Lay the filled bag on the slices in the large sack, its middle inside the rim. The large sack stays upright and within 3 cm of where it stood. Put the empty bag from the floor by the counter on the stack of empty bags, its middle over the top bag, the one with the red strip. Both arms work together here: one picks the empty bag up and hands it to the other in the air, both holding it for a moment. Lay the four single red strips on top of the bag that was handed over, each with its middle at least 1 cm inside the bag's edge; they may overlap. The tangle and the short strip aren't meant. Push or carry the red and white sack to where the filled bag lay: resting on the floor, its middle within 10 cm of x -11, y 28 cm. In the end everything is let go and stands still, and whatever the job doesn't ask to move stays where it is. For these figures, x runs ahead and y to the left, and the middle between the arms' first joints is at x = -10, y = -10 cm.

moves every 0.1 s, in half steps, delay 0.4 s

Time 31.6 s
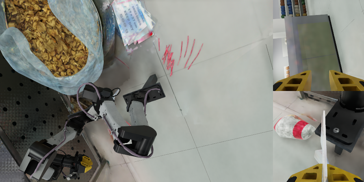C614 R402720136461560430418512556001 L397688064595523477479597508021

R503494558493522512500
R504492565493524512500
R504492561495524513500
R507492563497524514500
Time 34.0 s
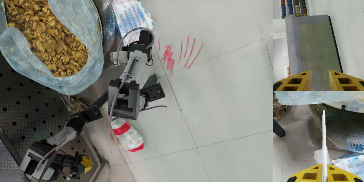C614 R425731205421558483485509599001 L397688064595522476479597508021

R516514576511508508500
R511506556509508509500
R504504556508506511500
R499506565510506512500
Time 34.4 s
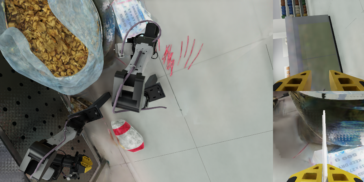C614 R429734217420560490490502599001 L397688064595522476479597508021

R496508580513506514500
R493502555509504514500
R484502555506504514500
R480504564508502515500
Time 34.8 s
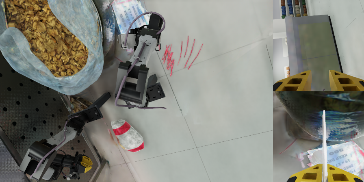C614 R431737228421561496492496600001 L397688064595522476479597508021

R476506575508502515500
R473502551505500516500
R466502550506498514500
R460504558506498514500
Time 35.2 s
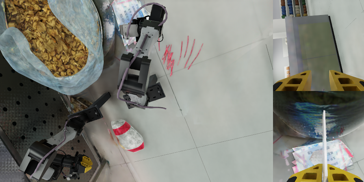C614 R432740240420560503493487599001 L397688064595522476479597508021

R456506570510498515500
R461504547503498515500
R460504545501498514500
R456506553505498516500
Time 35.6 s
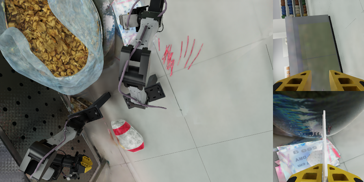C614 R430742252420559507492479597001 L397688064595522476479597508021

R448506563508496515500
R454504539501496514500
R454506539503496515500
R451506549506496514500
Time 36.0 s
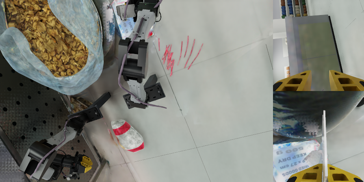C614 R426744264419558511492470595001 L397688064595522476479597508021

R444508558509496514500
R452508535502494513500
R453526502502494513500
R455544478506496514500
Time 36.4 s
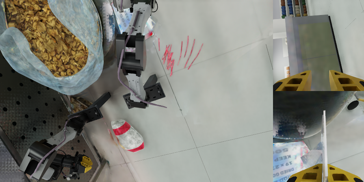C614 R420745275418555515491462592001 L397688064595522476479597508021

R468562442495496513500
R478580400476496512500
R488580391472496510500
R491554418477496508500
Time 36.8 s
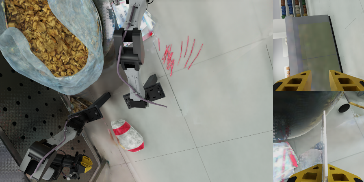C614 R414746284417551522491448585001 L397688064595522476479597508021

R492552426477494508500
R493556424477496508500
R493572410475496509500
R494560422476496507500
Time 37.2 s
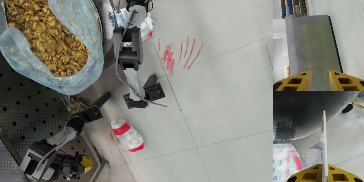C614 R413756273417552519491454589001 L397688064595522476479597508021

R496558423476496507500
R495558425477496508500
R497570412476496507500
R496556423477496508500
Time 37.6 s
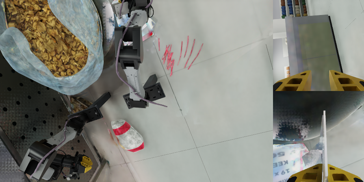C614 R414764265417554515491461592001 L397688064595522476479597508021

R496554423477496508500
R497554426480496508500
R496566414476496507500
R496572405474496506500
